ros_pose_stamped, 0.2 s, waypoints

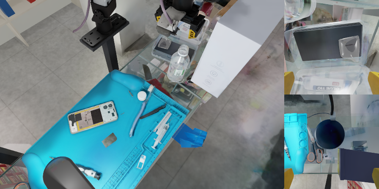R 276 -355 314, 50 0 -86, -1 -100 0, 94. L 280 400 121, 3 0 -100, -99 -13 -3, 91. Camera 493 -36 560, -29 35 -89, 76 65 1
right_pose: {position: {x: 0.2756, y: -0.3548, z: 0.3135}, orientation: {x: -0.965, y: 0.004, z: -0.261, w: 0.000}}
right_gripper: {position: 0.0940}
left_pose: {position: {x: 0.2800, y: 0.3998, z: 0.1207}, orientation: {x: -0.752, y: 0.659, z: -0.013, w: 0.011}}
left_gripper: {position: 0.0909}

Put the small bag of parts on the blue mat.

right_pose: {position: {x: 0.2757, y: -0.3548, z: 0.3136}, orientation: {x: -0.965, y: 0.004, z: -0.261, w: 0.000}}
left_pose: {position: {x: 0.2782, y: 0.3957, z: 0.0887}, orientation: {x: -0.711, y: 0.703, z: -0.003, w: -0.005}}
left_gripper: {position: 0.0919}
